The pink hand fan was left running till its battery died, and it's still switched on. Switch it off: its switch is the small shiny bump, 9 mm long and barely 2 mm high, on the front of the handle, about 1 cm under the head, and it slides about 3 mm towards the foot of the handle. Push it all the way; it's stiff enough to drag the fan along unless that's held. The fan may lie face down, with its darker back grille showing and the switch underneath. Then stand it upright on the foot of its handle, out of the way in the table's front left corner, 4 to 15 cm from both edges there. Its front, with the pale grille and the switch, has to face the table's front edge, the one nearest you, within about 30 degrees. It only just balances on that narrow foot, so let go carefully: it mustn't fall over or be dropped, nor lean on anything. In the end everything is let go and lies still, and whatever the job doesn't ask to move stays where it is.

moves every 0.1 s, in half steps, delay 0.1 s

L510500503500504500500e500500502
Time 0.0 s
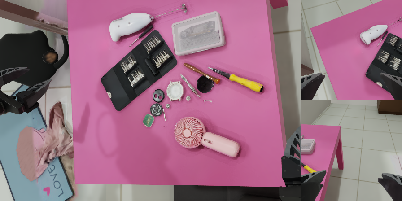C560 R498634247489557582599500513079e513552129 L349637273522582553592500461079e365565168

L533504512502512498500e499500508
L567506525504524499500e496500518
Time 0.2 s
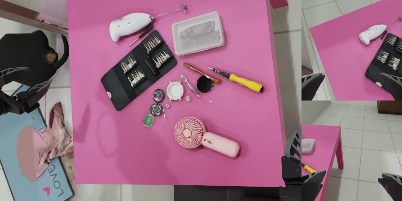C560 R498634247489557582599500513079e513552129 L351638274524582553591500459079e365565168

L601510529506536499500e493500525
L629512529506548497500e492500533
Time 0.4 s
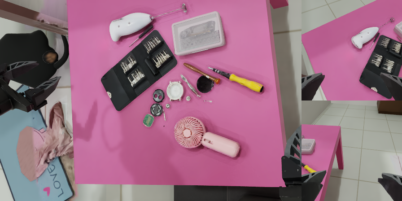C560 R498634247489557582599500513079e513552129 L358638276529581552587500450079e365565170

L647516517506556497500e491500541
L653518502506562499500e490498543
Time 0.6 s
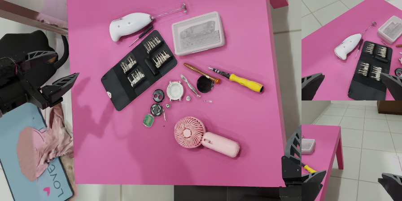C560 R498634247489557582599500513079e513552129 L369639278537579549580500440079e364565173

L656522480504566499500e488496545
L648526461504568499500e488494547
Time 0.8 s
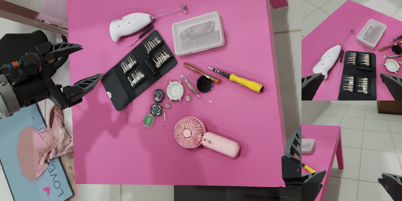C560 R498634247489557582599500513079e513552129 L389641278550577539560502420079e363565178

L633530441504570499500e488492547
L611534424500570500500e488490545
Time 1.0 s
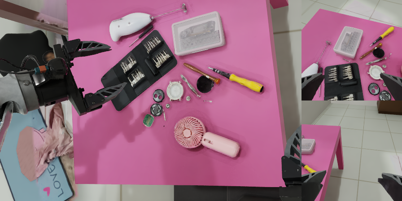C560 R498634247489557582599500513079e513552129 L404644274559576527538504407079e361564183

L586536413497566504500e488490543
L563536407497560504500e489488537
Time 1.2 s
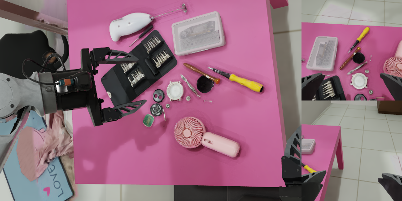C560 R498634247489557582599500513079e513552129 L415647265564576512514504401079e360563187

L539536406497556504500e488488533
L517532414496548503500e490488529
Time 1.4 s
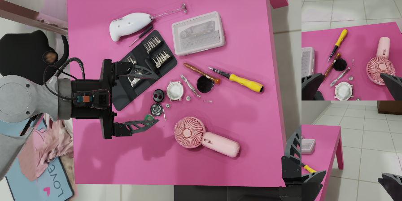C560 R498634247489557582599500513079e513552129 L421651256565576497492503400079e359562190

L505526428496538503500e491490523
L497520447497528504500e494492517
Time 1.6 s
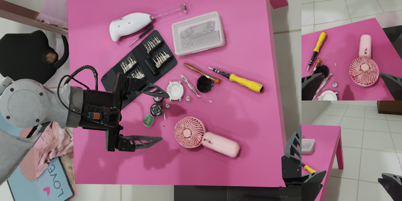C560 R498634247489557582599500513079e513552129 L423654247563577486476502403079e358561193

L494512469498518502500e496496512
L495504489498506502500e499498506
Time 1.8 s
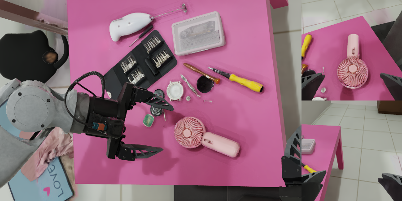C560 R498634247489557582599500513079e513552129 L422655242560577480468500405079e358561194

hold
hold
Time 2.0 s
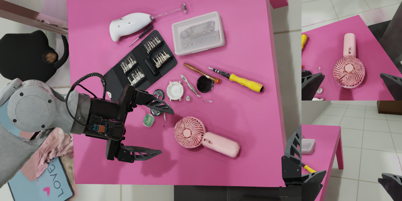C560 R498634247489557582599500513079e513552129 L422656241560577478466500406079e358560195

hold
hold
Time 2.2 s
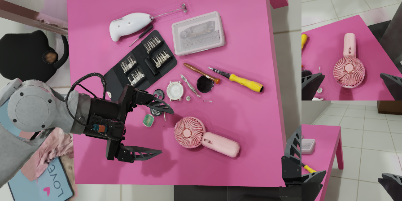C560 R498634247489557582599500513079e513552129 L422656241560577478467499406079e358561195

R492500497497502508500 L506514501
R484502496494502515500 L512528500
R477502493491504525500 L523548497502498498500
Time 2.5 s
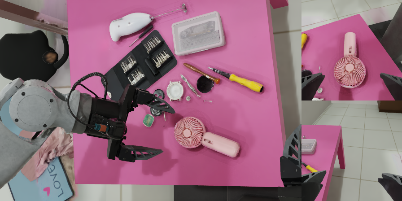C560 R497634246487558581599504512079e513552129 L423658241560577478466500406079e359561195

R471502490488506533500 L525560495
R467500492487506535500 L521560491
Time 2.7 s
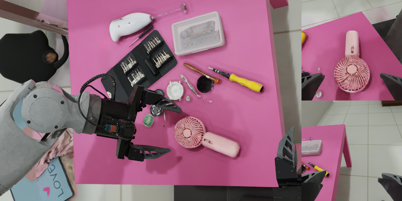C560 R494635245482559579598515510079e512552129 L425663241560577480467501406079e362563196

R467500490487506535500 L517552494
R467500492487506535500 L513540496
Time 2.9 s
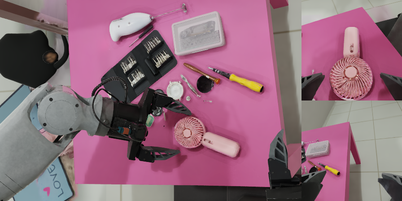C560 R490635244476561576595529507079e511552129 L427668241561577480467501406079e367565198

R469500494488506533500 L511530495
R476502495490504527500 L506520499
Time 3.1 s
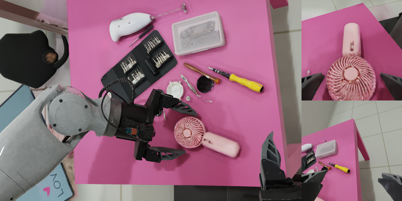C560 R486635243470561573591541504079e510553129 L429672240560577480467501406079e370566200

R484502496493504519500 L504512499
R494502499497502510500 L502506500
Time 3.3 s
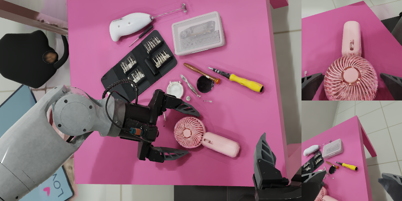C560 R483635242465560572587549501079e509553129 L429674240560577480467501405079e372566200

hold
hold
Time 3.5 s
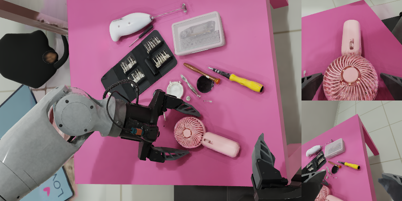C560 R483635242464560571586552500079e509553130 L429674240560577480467501405079e372567201

hold
hold
R494500499497502506500 L500500500500500500460
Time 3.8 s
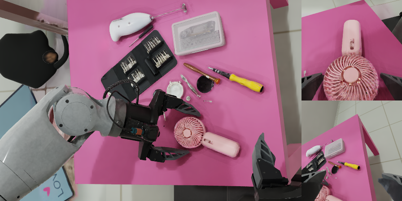C560 R483635242464560571586552500079e509554130 L429674240560577480467501405079e372567201

R486500498496502512500 L500500500500500500460
R474502499493504519495 L500500500500500500460
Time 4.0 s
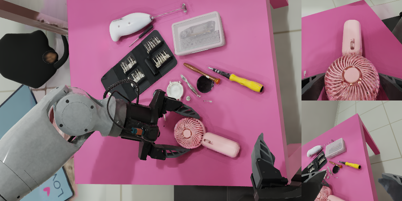C560 R482635242462559571584554499079e509554130 L429674240560577480467501405068e372567201

R466504498488504527495 L500500500500500500460
R462504499488506533495 L500486500498494502460
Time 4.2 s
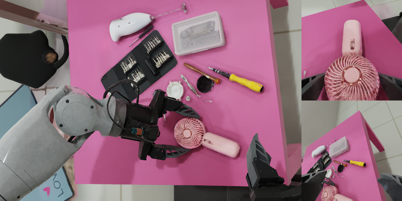C560 R479636241458559569579561496076e508555130 L429674240560577480467501405068e372567200

R462504501490506533500 L500472500497490504490
R460504499488506533500 L500452498495478505490
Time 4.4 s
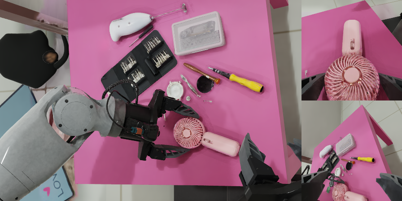C560 R475636241452556568571570492073e506556132 L429673240560578481470499405068e370566199

R460504499488506533500 L501438496493470507490
R460504499488506533494 L503440492493464509490
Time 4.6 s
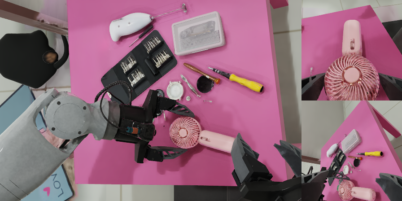C560 R470636240447553566561578487073e504557133 L429668240559579485479496402068e366565194

R460506497487506535494 L503448492493460509490
R460504499487506535495 L503452490491460509490
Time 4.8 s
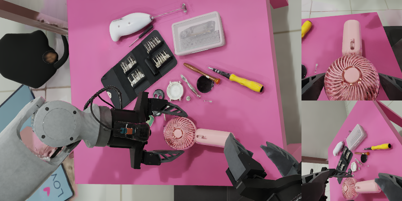C560 R466637240442549565551584482069e503559135 L429662240557582491494493400068e361564188

R462504499488506533500 L501456492491460511490
R460504501488506533500 L501454492491460511490
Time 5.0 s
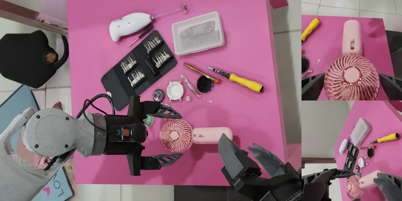C560 R462637240437544564539589477066e501560136 L429658239554584496509489401068e359563183

R460506499488506533500 L501454490491458509490
R458504498487506535494 L501454492491458511490
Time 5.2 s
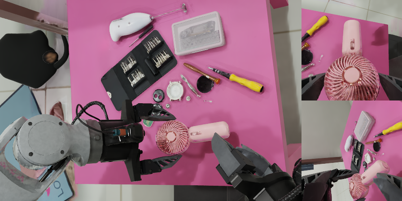C560 R457637239433539563527592472066e499562138 L428654239551586501525487404068e358562178

R458504498487504535494 L501454490491460511490
R458504498487504535495 L505452493493460509490
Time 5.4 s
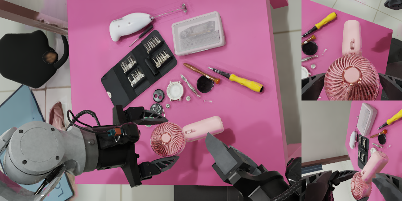C560 R453638239430533563515593467062e497563141 L428650238546589506540485410068e358562173

R456504498488506533500 L503454492491458509490
R456504498488506533500 L503456492491458509490
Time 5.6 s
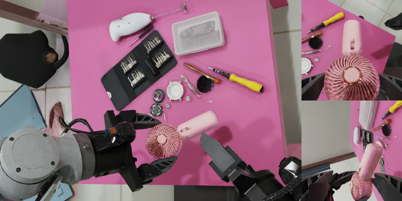C560 R449638239427527563502593463059e496565143 L427645238540591509554484417068e360562168

R458502498488504533500e505514527 L503458494493460509490
R468504498491502523500e513512522 L505468495493472505490
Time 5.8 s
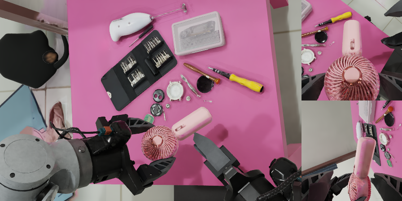C560 R446638238426523563493591459059e494565145 L427642237536593512564484425068e363563164

R476506495494500513500 L499474490491470505490e669518423
R488502498497500508500 L491484491492478503490e607504454
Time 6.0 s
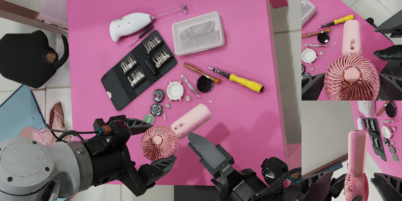C560 R442638238425517564483588456059e495567148 L428639237532594514570486430068e380567156

R494500499 L499492492496488497490e543498481
L496498499
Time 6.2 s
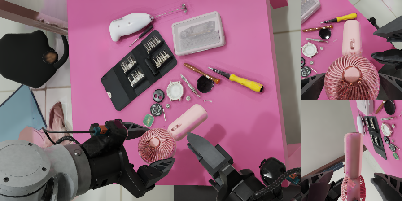C560 R442639238425516564481587455059e495567148 L428637237531594514575485435068e389567152

hold
hold
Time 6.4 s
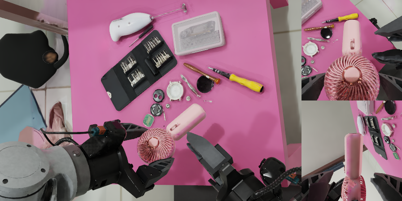C560 R442639238425516564481587455059e495567149 L428637236531594514575485436068e390567151

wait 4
R485502510502498500495
R469504520502496500495
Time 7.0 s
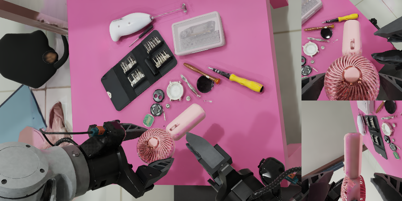C560 R441639238424516563481587455058e495567149 L428637236531594514576485436068e390567151

R460506531502498500493
R457506535500500500493
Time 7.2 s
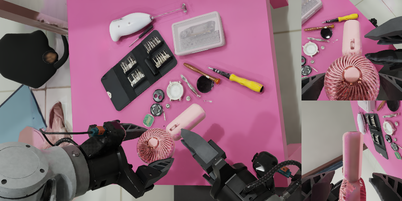C560 R438639241424516563482588456053e494568152 L428637236531594514576485436068e390567151

R468504526500500502494e498510528
R479502519e507508521
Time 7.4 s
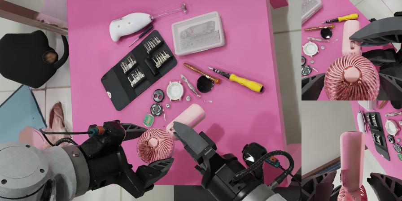C560 R434640244424515563481588456048e493569155 L428637236531594514576485436068e390567151

R491506505500498498493
R498502502500498498495
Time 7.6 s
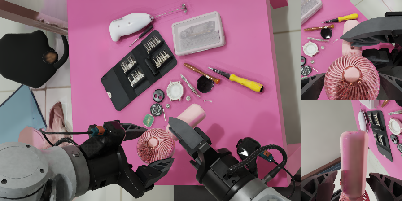C560 R432640245424515563481588456045e493570157 L428637236531594514576485436068e390567151

R500500500500500500493
R500500500500500500493
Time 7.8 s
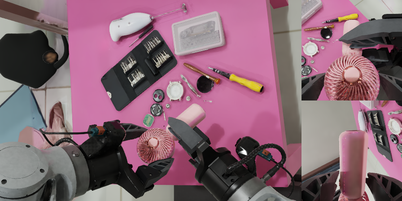C560 R432640245424515563481588456041e493570157 L428637236531594514576485436068e390567151

R500500500500500500493
R500500500500500500493
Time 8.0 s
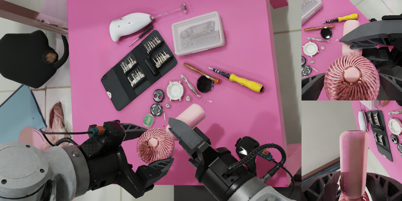C560 R432640246424515563481588456036e493570157 L428637236531594514576485436068e390567151

R500500500500500500493
R500500500500500500493
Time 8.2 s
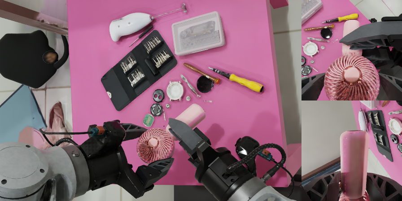C560 R432640246424515563481588456032e493570157 L428637236531594514576485436068e390567151

R500500500500500500495
R500500500500500500495
